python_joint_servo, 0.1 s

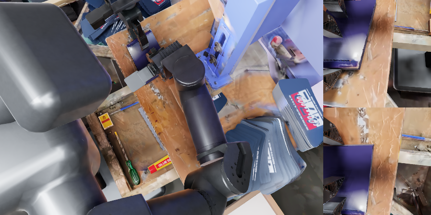R joints -53 -14 84 -88 47 -19 64, 319 138 22, 5 33 -94, -7 94 32, 60. L joints -32 66 -51 -99 -52 -54 -40, 315 249 22, 3 -32 -95, -5 95 -32, 59. Camera 135 -197 957, 13 21 -97, 85 -52 0
right.servo_j([-0.922, -0.239, 1.462, -1.528, 0.823, -0.337, 1.112])
right.gripper.move(0.060)
left.servo_j([-0.551, 1.152, -0.895, -1.728, -0.908, -0.949, -0.704])
left.gripper.move(0.059)

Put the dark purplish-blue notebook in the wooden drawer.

right.servo_j([-0.926, -0.251, 1.447, -1.580, 0.802, -0.324, 1.142])
right.gripper.move(0.058)
left.servo_j([-0.555, 1.169, -0.891, -1.775, -0.837, -0.940, -0.759])
left.gripper.move(0.058)
